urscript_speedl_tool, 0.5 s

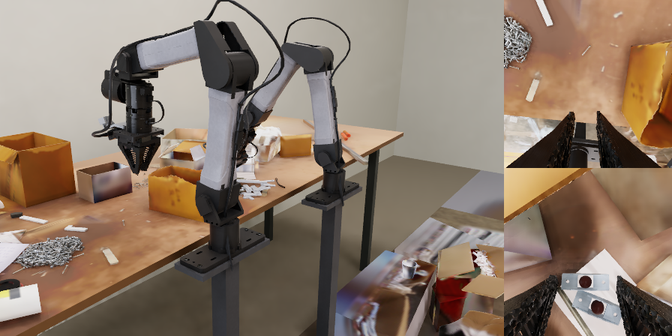R -99 433 1403, -43 83 36, 63 0 77, 65. L -261 297 993, -7 100 3, 50 1 87, 26. Camera 454, 0 29 96, 100 0 0

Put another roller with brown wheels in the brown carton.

speedl(in_tool([-0.002, 0.001, 0.007, 0.01, -0.01, 0.01]), a=5) # right
rq_move(78) # right
speedl(in_tool([0.000, 0.000, 0.000, 0.00, 0.00, 0.00]), a=5) # left
rq_move(185) # left
